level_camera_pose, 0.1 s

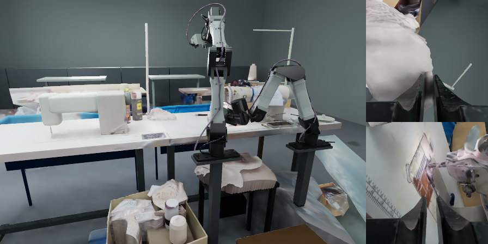R 261 342 1225, -37 16 92, 28 -92 27, 11. L 188 -59 1343, -1 40 92, -21 -90 39, 9. Camera 438, 0 29 96, 100 0 0
R565586556463516592528408527011 L547485586499540592479410539009

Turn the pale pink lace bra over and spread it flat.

R558585555458509590530407523000 L546479585497531595479407530000
